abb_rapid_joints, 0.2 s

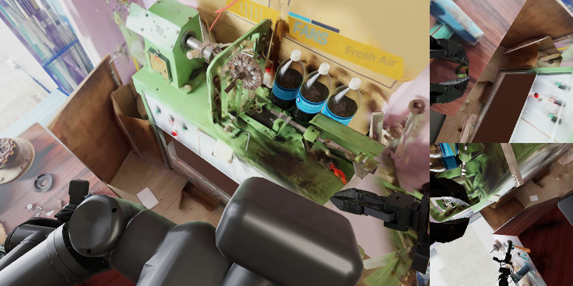R joints -19 -51 2 -127 117 -79 -44, 346 -119 362, 2 84 -54, -80 34 49, 26. L joints 72 26 30 -107 51 10 -2, 76 543 40, 54 20 -82, 36 -93 0, 25. Camera -17 32 1067, 43 24 -87, 49 -87 0
T_ROB_R: MoveAbsJ [-18.7,-50.9,1.6,-126.5,116.6,-78.8,-44.3], vmax, fine, tool0;
T_ROB_R: g_MoveTo 25.6;
T_ROB_L: MoveAbsJ [71.8,26.3,29.6,-107.3,50.5,10.4,-1.7], vmax, fine, tool0;
T_ROB_L: g_MoveTo 25.5;

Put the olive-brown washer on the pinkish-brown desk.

T_ROB_R: g_MoveTo 25.9;
T_ROB_L: MoveAbsJ [70.4,26.3,28.9,-105.8,49.8,10.0,-1.9], vmax, fine, tool0;
T_ROB_L: g_MoveTo 15.0;
